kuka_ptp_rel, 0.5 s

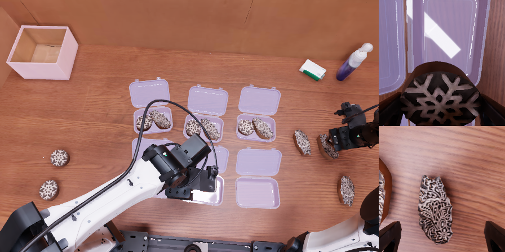R joints -30 108 77 -45 -7 -44, 357 -432 92, 27 -2 -96, 24 -97 8, 71. L joints -44 81 52 -51 5 48, 179 55 106, 6 -19 -98, -100 3 -7, 62. Camera 44 42 803, 41 2 -91, 8 -100 1

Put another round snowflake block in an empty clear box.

R: PTP_REL {A1 -0.36, A2 0.16, A3 0.11, A4 -0.08, A5 0.05, A6 -0.28}
R: GRIP(71.5)
L: PTP_REL {A1 -1.71, A2 1.67, A3 -1.58, A4 2.63, A5 -0.37, A6 -1.37}
L: GRIP(21.7)
